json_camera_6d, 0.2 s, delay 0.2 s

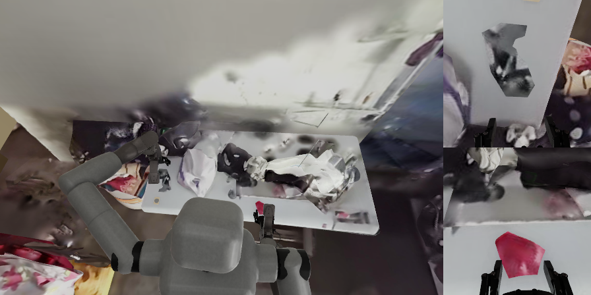R 207 324 1229, 8 -35 94, 99 10 -5, 59. L -318 87 1287, -7 41 91, -99 3 -10, 70. Camera 1227, 2 -53 -85
{"right": {"position": [0.207, 0.324, 1.229], "rotation": [0.080, -0.933, -0.351, 0.993, 0.103, -0.048], "gripper": 0.059}, "left": {"position": [-0.318, 0.087, 1.287], "rotation": [0.068, 0.913, -0.403, -0.995, 0.032, -0.095], "gripper": 0.070}}

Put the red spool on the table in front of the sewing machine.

{"right": {"position": [0.204, 0.324, 1.232], "rotation": [0.082, -0.932, -0.352, 0.994, 0.101, -0.036], "gripper": 0.070}, "left": {"position": [-0.318, 0.087, 1.287], "rotation": [0.068, 0.913, -0.403, -0.995, 0.032, -0.096], "gripper": 0.070}}
